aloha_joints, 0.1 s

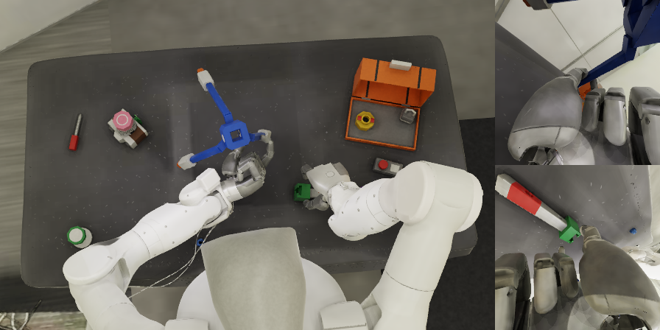R joints 129 -20 -83 124 -46 -45 -23, 361 -159 67, -2 16 -99, -99 11 4, 55, tips -54 -65 199, -51 -129 198, -23 -77 97, -4 -81 91, 15 -88 82. L joints 49 -30 5 81 109 10 -34, 490 -39 155, 88 -27 40, -33 -94 10, 15, tips -41 85 194, -40 108 193, -21 75 100, -1 76 94, 18 83 84. Camera 75 26 1538, 24 -2 -97, -10 -100 0
[0.861, -0.528, 0.091, 1.421, 1.905, 0.168, -0.595, 0.15, -0.041, 0.085, 0.194, -0.040, 0.108, 0.193, -0.021, 0.075, 0.100, -0.001, 0.076, 0.094, 0.018, 0.083, 0.084, 2.246, -0.356, -1.451, 2.165, -0.803, -0.787, -0.406, 0.58, -0.054, -0.065, 0.199, -0.051, -0.129, 0.198, -0.023, -0.077, 0.097, -0.004, -0.081, 0.091, 0.015, -0.088, 0.082]

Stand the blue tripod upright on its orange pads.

[0.839, -0.527, 0.117, 1.460, 1.976, 0.142, -0.570, 0.00, -0.041, 0.085, 0.194, -0.040, 0.108, 0.193, -0.021, 0.075, 0.100, -0.001, 0.076, 0.094, 0.018, 0.083, 0.084, 2.246, -0.356, -1.451, 2.165, -0.803, -0.787, -0.406, 0.60, -0.054, -0.065, 0.199, -0.050, -0.128, 0.198, -0.023, -0.077, 0.097, -0.004, -0.081, 0.091, 0.015, -0.088, 0.082]
